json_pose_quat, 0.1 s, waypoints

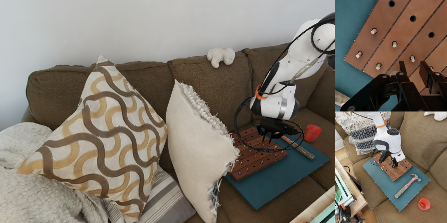R 472 -120 115, -4 -6 -100, 80 60 -7, 28. Camera 1 733 880, 70 -37 -60, -43 -90 5
{"arm": {"position": [0.472, -0.120, 0.115], "rotation": [0.006, -0.447, -0.894, 0.037], "gripper": 0.028}}

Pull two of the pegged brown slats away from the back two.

{"arm": {"position": [0.449, -0.073, 0.125], "rotation": [0.001, -0.585, -0.811, 0.019]}}
